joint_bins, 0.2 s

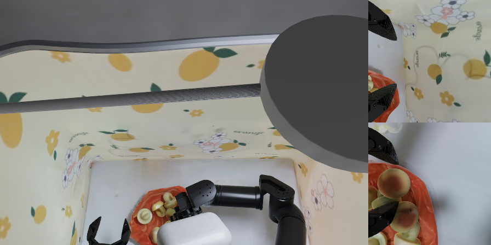R joints -60 -23 92 -103 38 -27 83, 270 17 55, 0 0 -100, -35 94 1, 82. L joints 82 21 18 -146 24 -13 1, 253 291 242, 96 -12 -27, -12 -99 2, 92. Camera 46 1 1375, 47 1 -88, -3 -100 -2

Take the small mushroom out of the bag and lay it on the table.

128 128 128 128 128 128 128 227 128 128 128 128 128 128 128 255
